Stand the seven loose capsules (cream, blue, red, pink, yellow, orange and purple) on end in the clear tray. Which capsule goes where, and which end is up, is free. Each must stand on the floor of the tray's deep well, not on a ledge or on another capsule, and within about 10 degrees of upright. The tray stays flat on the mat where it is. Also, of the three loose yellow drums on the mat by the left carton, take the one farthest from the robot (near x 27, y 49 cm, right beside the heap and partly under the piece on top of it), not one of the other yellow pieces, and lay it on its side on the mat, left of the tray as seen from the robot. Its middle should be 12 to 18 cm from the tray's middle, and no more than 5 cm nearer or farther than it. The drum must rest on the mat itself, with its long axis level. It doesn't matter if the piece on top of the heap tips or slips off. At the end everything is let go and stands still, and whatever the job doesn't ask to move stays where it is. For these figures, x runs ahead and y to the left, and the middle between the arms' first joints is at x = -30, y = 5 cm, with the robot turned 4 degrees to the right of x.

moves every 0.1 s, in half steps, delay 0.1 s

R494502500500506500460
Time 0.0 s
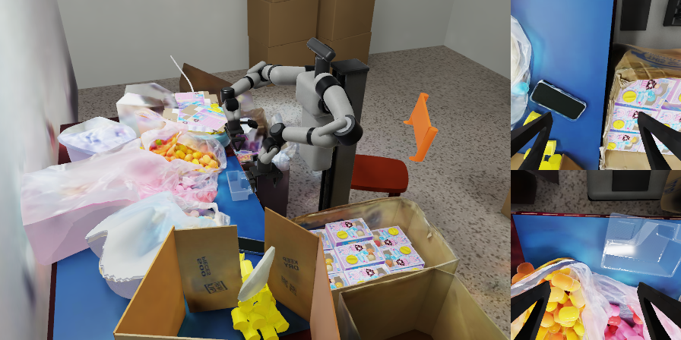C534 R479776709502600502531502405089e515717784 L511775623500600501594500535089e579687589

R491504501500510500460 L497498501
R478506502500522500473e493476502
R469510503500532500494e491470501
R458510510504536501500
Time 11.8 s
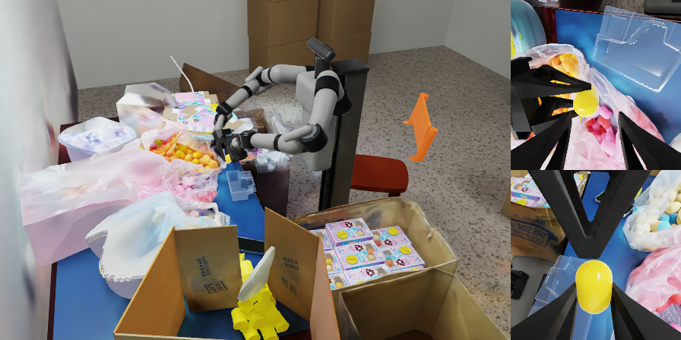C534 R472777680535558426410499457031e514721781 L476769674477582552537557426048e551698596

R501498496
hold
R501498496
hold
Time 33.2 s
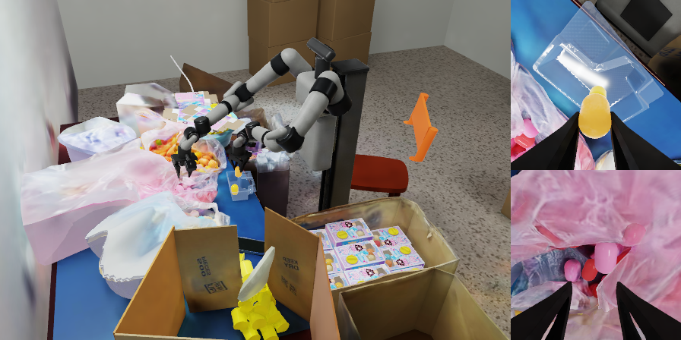C534 R424787661490599488410486459045e490719731 L483793682496600504584506446031e533710612

R488502491506500502500 L508514507498500495500
R488500491 L507514505498498495500
R490500492503500503500 L507514505
R489502494 L509516505497498497500
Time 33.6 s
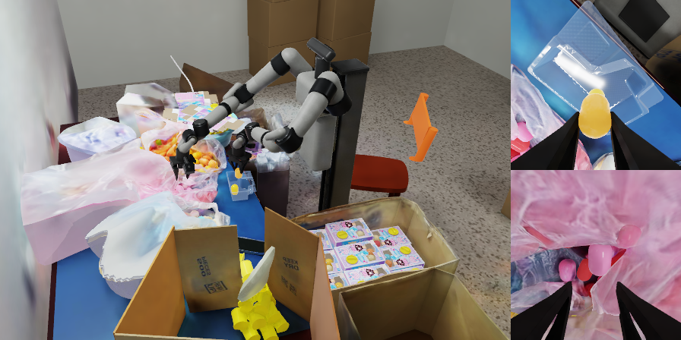C534 R422789660489599492410486458045e489718727 L483795683497600502585504447031e532711614

R489502494504500501500 L509516505
R487502495 L508514507498500495500
R490498492 L504510506
R494496493 L504506506
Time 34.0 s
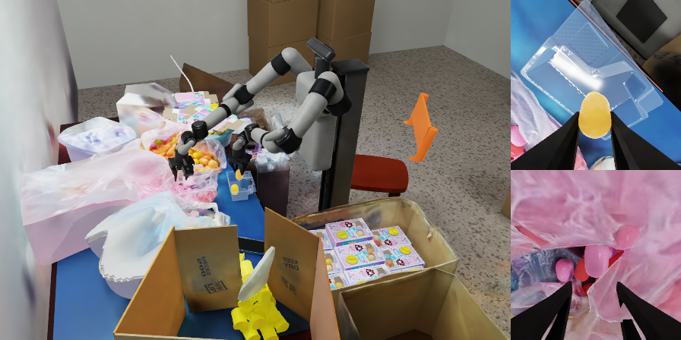C534 R420790659489599493410487458045e489718724 L483798683499600501586501449031e532712615

R497496497 L505502508
R496496499 L507502505
R496496499 L507502505
R496496500 L505502504
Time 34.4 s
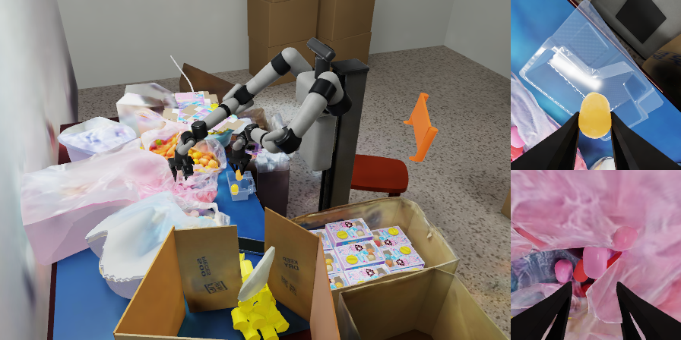C534 R420790659489599493410487458045e489718723 L484798683500600501586501449031e531712615

L503502503
hold
hold
hold
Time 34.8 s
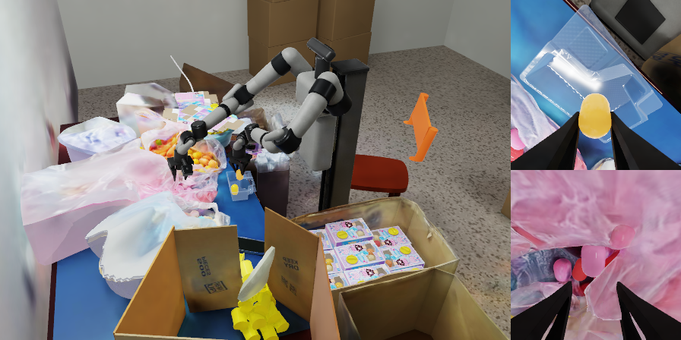C534 R420789659488599493410486458045e489718723 L484798684500600501586500448031e531713616

hold
R500506500 L500506500
R498510499 L500510500
R501518498 L501518503
R499524497 L499524504
R501532498500502500500 L499530504
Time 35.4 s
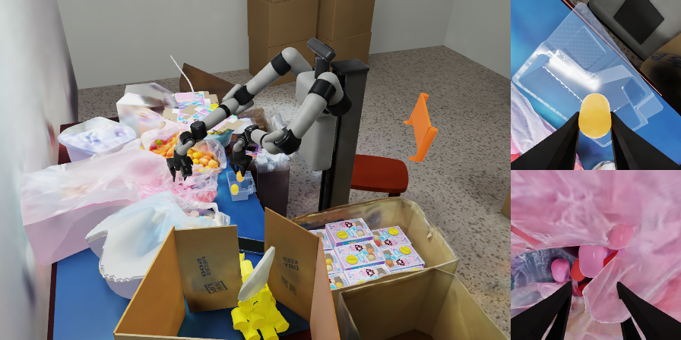C534 R419790659488599494410486458045e489718722 L485801683501600500586499449031e531714616

R503538499 L499532504
R503538497 L498532506
R504534495 L498528506
R503526497 L498518506
